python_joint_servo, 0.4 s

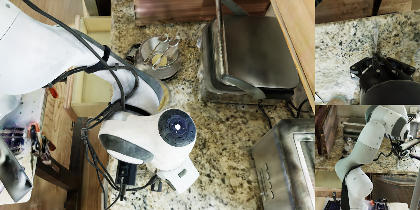R joints -50 31 22 -112 -18 135 -9, 506 -294 17, -13 1 -99, 14 99 -1, 10. Camera 498 -462 755, 4 46 -89, 100 -6 1
arm.servo_j([-0.872, 0.533, 0.376, -1.960, -0.322, 2.353, -0.159])
arm.gripper.move(0.010)

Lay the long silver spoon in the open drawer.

arm.servo_j([-0.883, 0.477, 0.395, -1.959, -0.290, 2.297, -0.179])
arm.gripper.move(0.000)
